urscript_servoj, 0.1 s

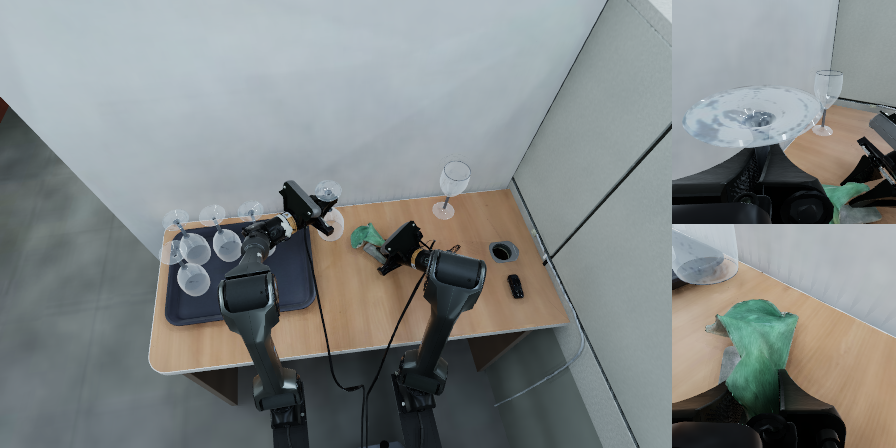R joints -26 109 -38 -78 -45 26, 377 -145 37, 65 48 -58, 63 -78 5, 27. L joints 2 107 -61 79 -60 -49, 442 -7 201, 53 -82 -19, -84 -54 -1, 7. Camera -173 26 1047, 54 -4 -84, -11 -99 -3
servoj([-0.4458, 1.9091, -0.6691, -1.3678, -0.7821, 0.4551]) # right
rq_move(186) # right
servoj([0.0299, 1.8711, -1.0603, 1.3717, -1.0500, -0.8483]) # left
rq_move(238) # left

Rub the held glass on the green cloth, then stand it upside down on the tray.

servoj([-0.5101, 1.9725, -0.7317, -1.5173, -1.0092, 0.4558]) # right
rq_move(255) # right
rq_move(255) # left
